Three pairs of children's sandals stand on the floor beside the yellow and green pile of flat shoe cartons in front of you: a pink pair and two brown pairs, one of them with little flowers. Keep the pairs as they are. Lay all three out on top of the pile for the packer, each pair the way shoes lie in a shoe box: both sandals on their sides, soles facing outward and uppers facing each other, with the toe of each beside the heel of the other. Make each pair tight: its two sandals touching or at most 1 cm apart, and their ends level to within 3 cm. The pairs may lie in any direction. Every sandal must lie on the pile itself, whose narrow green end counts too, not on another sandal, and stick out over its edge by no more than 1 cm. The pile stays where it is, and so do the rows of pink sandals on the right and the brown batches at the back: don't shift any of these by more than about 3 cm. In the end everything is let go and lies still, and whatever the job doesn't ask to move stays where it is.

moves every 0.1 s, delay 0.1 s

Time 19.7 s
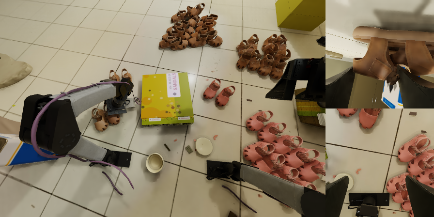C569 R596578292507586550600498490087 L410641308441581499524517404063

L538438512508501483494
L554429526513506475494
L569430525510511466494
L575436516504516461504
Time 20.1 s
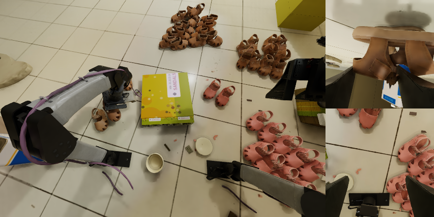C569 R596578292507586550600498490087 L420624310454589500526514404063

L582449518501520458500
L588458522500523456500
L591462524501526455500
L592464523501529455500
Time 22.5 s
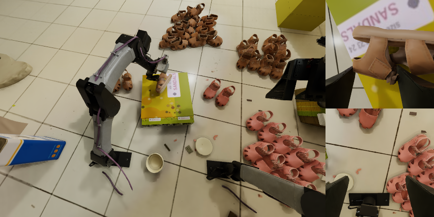C569 R596578292507586550600498490087 L496624350569571490462525411063

L507489496499501496500
L507489497500501496500
L507489497500501496500
L507489497500501496500
L507489497500501496500
L507489497500501496500
L507490497500501496500
L506490498500501496500
L504491498
L504492499
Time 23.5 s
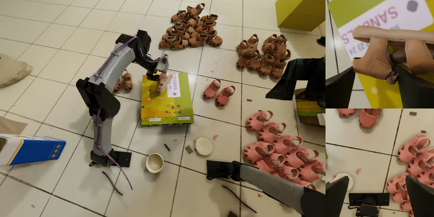C569 R596578292507586550600498490087 L497624349571570489462525411063

L503492499
L503493499
L502493500
L502493500
L502493500
L502493500
L502493500
L502493500
L502493500
L502493500
L504502499501500503500
L505512498500499507500
L503517499500498508500
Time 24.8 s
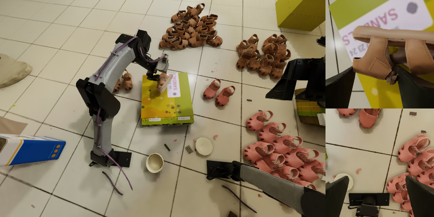C569 R596578292507586550600498490087 L497624349571569489462525411063

L502520499500498508500
L501520498499499507500
L499519496498499506500
L499515497498499505514
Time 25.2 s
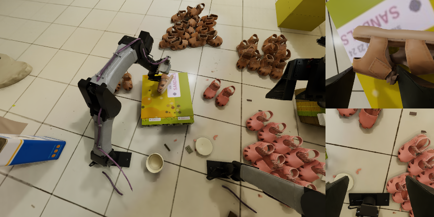C569 R596578292507586550600498490087 L498626350569572491461525411063

L499514496498499504507
L501506499499499504508
L502500501499499503500
L498497505500498503507
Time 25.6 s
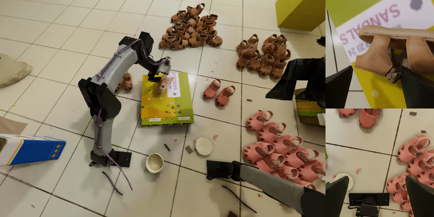C569 R596578292507586550600498490087 L498626350568573491461525411073

L493499508500497503505
L489501506499497505500
L488500504498496507500
L467482497498489514500
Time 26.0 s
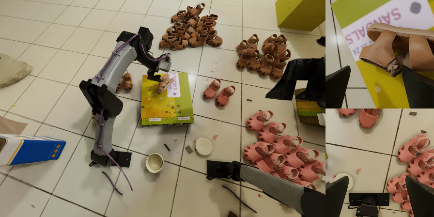C569 R596578292507586550600498490087 L498621350568573491462525411079

L448465490499482520500
L425469479496474530506
L412469474496469536506
L407476467496467538500
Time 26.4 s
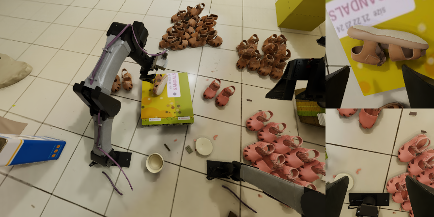C569 R596578292507586550600498490087 L484615344554584494472511405083

L407487465496467539500
L407496463496467540500
L407496461498468540500
L408494460500469540500
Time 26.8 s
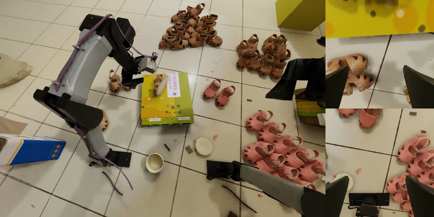C569 R596578292507586550600498490087 L460610332523597500499500400085

L408492459501471540500
L410495460502473541500
L411499462502475542500
L413502462500480542500
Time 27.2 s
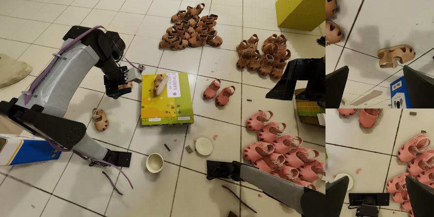C569 R596578292507586550600498490087 L435610318489599497526500403085

L413503464499484542500
L422514468498485537500
L431524471497486532500
L448537482494491523500
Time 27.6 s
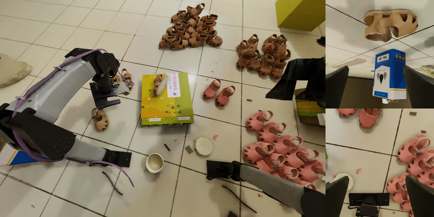C569 R596578292507586550600498490087 L412617307458590488542507409085

L461544490491497516500
L474534497492501511500
L480522496492503509500
L487509496495503506500
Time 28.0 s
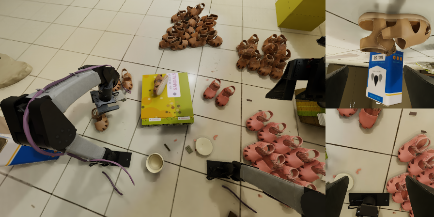C569 R596578292507586550600498490087 L403630305450585480547507412085

L492505496496502504500
L492504495496501504500
L492504495496501504500
L492504495496501504500
L492504495496501504500
L492504495496501504500
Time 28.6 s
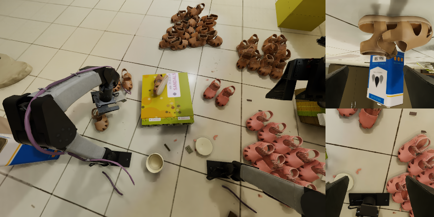C569 R596578292507586550600498490087 L403631305450585480547507412085

L493502496497502504500
L494500498498502504500
L496498500499501503500
L496498501
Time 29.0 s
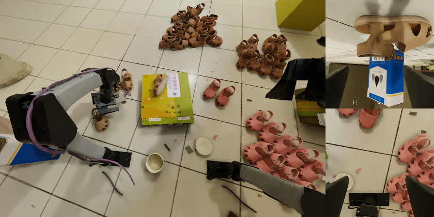C569 R596578292507586550600498490087 L402633303449583478546504411085

L497498501
L497498502
L497498502
L497498502
L497498502
L497498502
L497498502
